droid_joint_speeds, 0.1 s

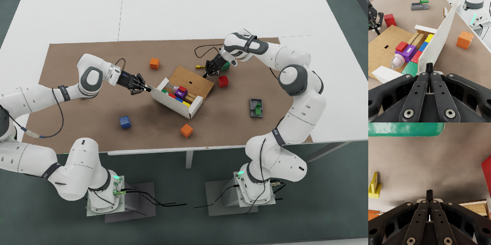R joints -37 48 51 -97 7 118 70, 597 -186 23, -27 62 -73, -91 -41 -1, 0. L joints 77 64 -96 -143 8 139 80, 420 144 157, -16 -83 -53, -98 21 -2, 1. Camera -234 -6 1111, 43 -3 -90, -5 -100 1

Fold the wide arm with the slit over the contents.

[-0.23, -0.30, 0.32, -0.22, 0.12, -0.06, 0.14, 1.00, -0.03, -0.01, 0.01, 0.05, -0.01, -0.03, 0.00, 1.00]
